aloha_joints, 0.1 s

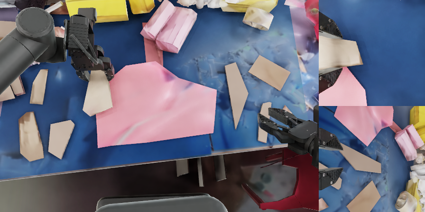R joints 38 -38 -37 -138 -43 56 27, 362 -326 79, 62 42 -66, 45 -88 -14, 37. L joints -77 34 -84 -66 155 55 74, 496 183 36, 0 0 -100, 4 -100 0, 60. Camera 149 1 854, 29 -1 -96, 0 -100 1
[-1.336, 0.595, -1.466, -1.159, 2.704, 0.960, 1.297, 0.56, 0.664, -0.671, -0.640, -2.403, -0.754, 0.973, 0.468, 0.34]

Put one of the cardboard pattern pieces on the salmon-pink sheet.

[-1.343, 0.526, -1.479, -1.153, 2.722, 0.904, 1.321, 0.50, 0.616, -0.816, -0.649, -2.299, -0.778, 1.049, 0.548, 0.33]
